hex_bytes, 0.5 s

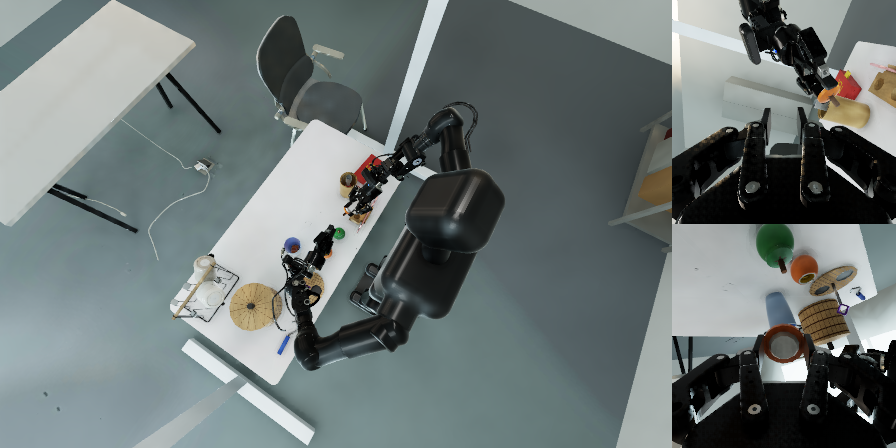R 56 1099 403, -68 57 -47, 37 -29 -89, 43. L -15 1022 295, 46 0 89, 24 96 -13, 30. Camera 1297, 0 95 30, 100 0 0

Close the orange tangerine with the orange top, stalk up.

60196A7F56A752E7408F88027FC803800800800A75
